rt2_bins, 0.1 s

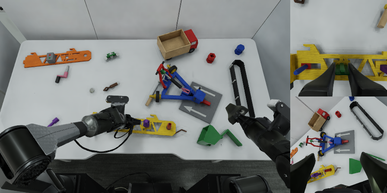R 196 -275 260, 71 11 -70, -35 -80 -49, 90. L 239 102 56, 25 -3 -97, -7 -100 1, 24. Camera 2 -3 847, 40 2 -92, 1 -100 -2

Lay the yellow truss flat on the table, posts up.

0 128 128 128 128 128 128 25 128 126 126 129 128 128 255
